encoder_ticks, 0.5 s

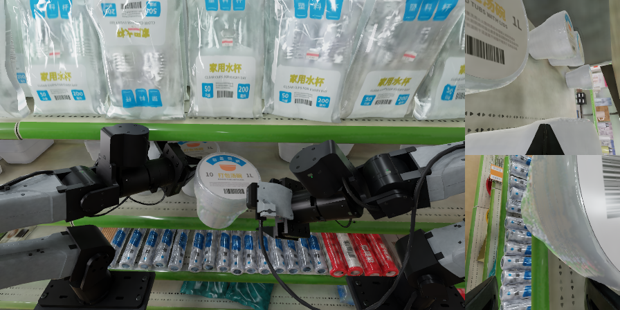R joints 79 58 30 -14 16 -30, 102 -22 121, 41 65 -64, 85 -1 53, 62. L joints -42 34 15 2 1 -70, 207 118 167, 70 -66 -29, -2 -43 90, 0. Camera -251 32 512, 82 2 -57, 2 -100 0
2948,2713,2393,1893,2232,1708,62,1568,2429,2218,2065,2063,1247,0

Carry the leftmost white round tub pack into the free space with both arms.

2934,2682,2395,1891,2229,1679,62,1498,2500,2224,2132,2032,1218,0
